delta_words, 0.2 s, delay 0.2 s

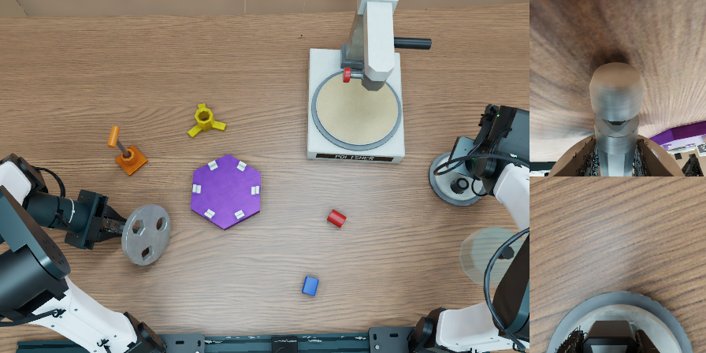R 415 847 343, 16 87 47, 94 1 -34, 25. L -273 869 201, 65 76 -2, 24 -18 95, 18. Camera 903, 1 94 33, 100 -1 0

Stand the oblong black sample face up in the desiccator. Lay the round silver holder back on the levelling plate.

R right 3 down 4 near 9 tipnear 1 tipright 1 close 25 L right 0 tipaway 0 close 18
